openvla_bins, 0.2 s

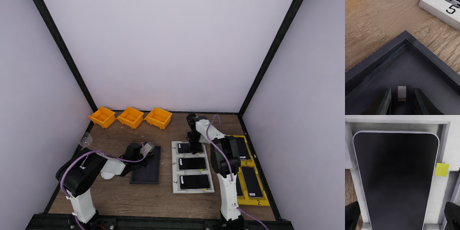R 128 200 936, -3 68 73, 5 73 -68, 87. L -134 244 922, 52 -1 85, 74 49 -45, 22. Camera 859, 1 -69 -73

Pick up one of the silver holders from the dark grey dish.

127 127 128 128 128 128 255 128 128 128 128 128 128 64
